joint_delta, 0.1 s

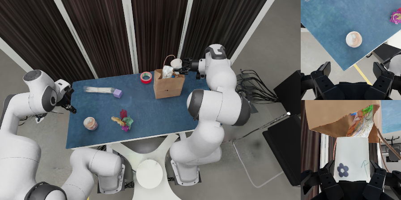R joints -5 5 -18 -126 76 105 9, 574 -256 330, 40 84 -37, -90 44 4, 65. L joints -17 -48 37 -145 27 102 -5, 307 427 350, 0 1 -100, -59 -81 -1, 82. Camera -133 -22 1202, 47 -3 -88, -9 -100 -2

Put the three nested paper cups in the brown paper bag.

R508506506474525536478501 L500500500500500500500501
